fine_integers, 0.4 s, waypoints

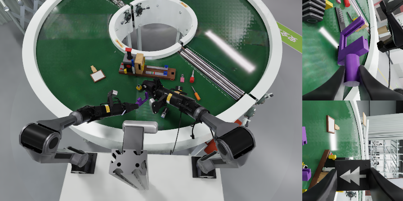R 315 -5 201, 55 80 -25, 21 15 97, 41. L 244 50 127, 36 -86 -35, -29 -46 84, 18. Camera -145 -39 921, 47 1 -88, 4 -100 1
31462,-516,20096,7696,21216,16964,4076,24356,5043,12654,19713,-649,5710,1782

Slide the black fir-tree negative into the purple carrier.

31609,128,19827,7376,21192,17713,0,25782,4326,14037,19476,-451,5573,0
